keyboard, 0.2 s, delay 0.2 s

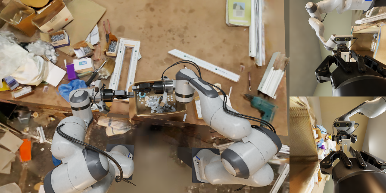R -61 935 242, -100 0 -4, 0 -100 0, 34. L -70 936 206, 100 0 3, 0 100 2, 58. Camera 1285, 0 98 20, 100 0 0

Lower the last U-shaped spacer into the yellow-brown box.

R> x34
